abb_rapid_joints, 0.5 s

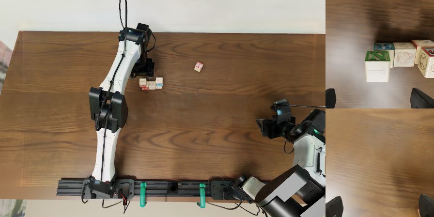R joints -43 78 43 -34 -33 -50, 264 -372 103, 58 18 -79, 25 -97 -4, 70. L joints -15 139 134 -87 0 -14, 450 135 106, -2 1 -100, -1 -100 -1, 69. Camera 27 37 896, 33 1 -94, 1 -100 0
T_ROB_R: MoveAbsJ [-42.9,77.7,43.1,-34.4,-33.0,-50.5], vmax, fine, tool0;
T_ROB_R: g_MoveTo 70.0;
T_ROB_L: MoveAbsJ [-15.3,139.0,134.3,-87.0,0.1,-14.0], vmax, fine, tool0;
T_ROB_L: g_MoveTo 69.0;

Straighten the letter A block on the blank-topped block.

T_ROB_R: MoveAbsJ [-51.6,87.7,54.6,-44.5,-33.6,-69.0], vmax, fine, tool0;
T_ROB_L: g_MoveTo 70.2;
